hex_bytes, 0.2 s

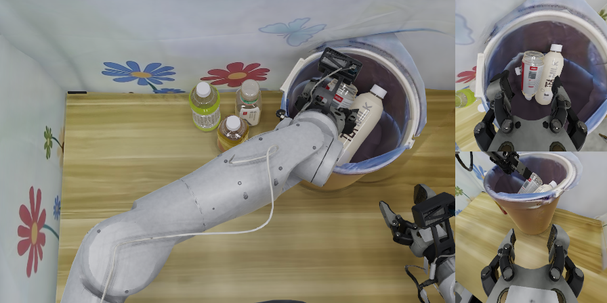R 318 1036 171, -40 38 83, 91 8 40, 69. L 200 1019 349, 33 74 58, 89 -4 -46, 80. Camera 1283, 0 97 24, 100 0 0

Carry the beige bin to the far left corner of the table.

8DA8C17D18467028417027EF7E87688A280575270A
